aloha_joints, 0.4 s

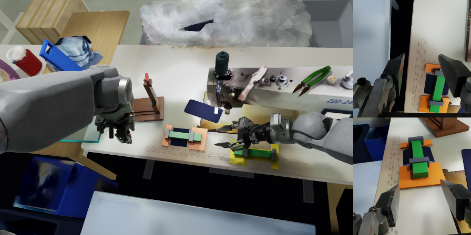R joints -151 -44 82 89 72 17 -30, 472 6 63, 9 88 -46, 99 -10 0, 55. L joints 91 75 -36 -106 112 -14 -47, 428 288 175, 1 14 -99, 100 -1 1, 44. Camera 154 -2 870, 44 18 -88, 8 -98 -16
[1.582, 1.313, -0.634, -1.847, 1.960, -0.252, -0.828, 0.50, -2.633, -0.775, 1.431, 1.559, 1.259, 0.292, -0.525, 0.62]

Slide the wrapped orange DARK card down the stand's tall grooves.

[1.582, 1.313, -0.634, -1.847, 1.960, -0.252, -0.828, 0.51, -2.649, -0.850, 1.454, 1.537, 1.282, 0.269, -0.486, 0.61]
